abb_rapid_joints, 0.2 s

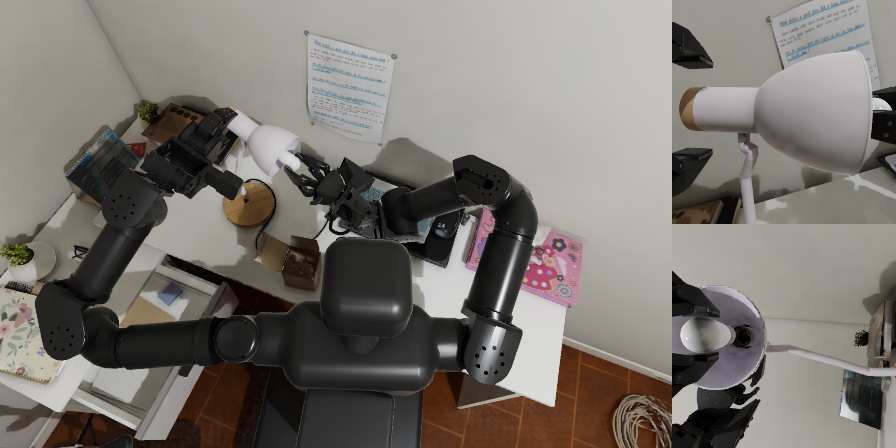R joints -117 -17 136 -119 100 54 44, 413 159 283, 49 83 28, -84 53 -10, 33. L joints 78 84 103 -127 -3 -2 -42, 475 313 345, 88 -36 -31, -16 41 -90, 79. Camera -164 47 1064, 47 1 -88, 3 -100 1
T_ROB_R: MoveAbsJ [-117.2,-16.9,135.7,-118.9,99.9,54.3,43.9], vmax, fine, tool0;
T_ROB_R: g_MoveTo 33.3;
T_ROB_L: MoveAbsJ [77.6,84.1,103.1,-126.7,-3.2,-2.0,-42.0], vmax, fine, tool0;
T_ROB_L: g_MoveTo 78.7;

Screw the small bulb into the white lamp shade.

T_ROB_R: MoveAbsJ [-115.2,-14.8,131.2,-114.4,95.5,51.6,40.5], vmax, fine, tool0;
T_ROB_R: g_MoveTo 20.2;
T_ROB_L: MoveAbsJ [78.6,86.9,102.1,-125.5,-4.9,-0.4,-40.8], vmax, fine, tool0;
T_ROB_L: g_MoveTo 63.9;
